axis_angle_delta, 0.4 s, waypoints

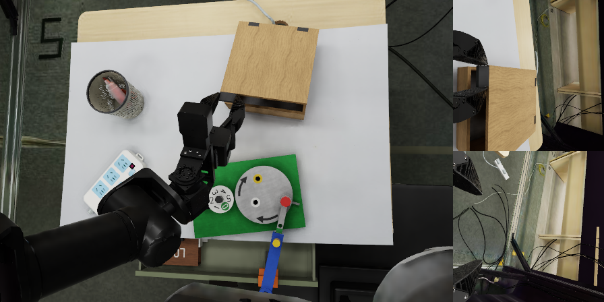R 486 -335 195, 79 22 -57, 27 -96 0, 92. L 332 344 128, 78 -13 -61, -16 -99 0, 32. Camera 147 216 865, 10 17 -98, 3 -99 -17

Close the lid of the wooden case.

left position: -0.9 0.2 -4.0; rotation: 0.42 0.77 -0.49 0.4; gripper: 1.8
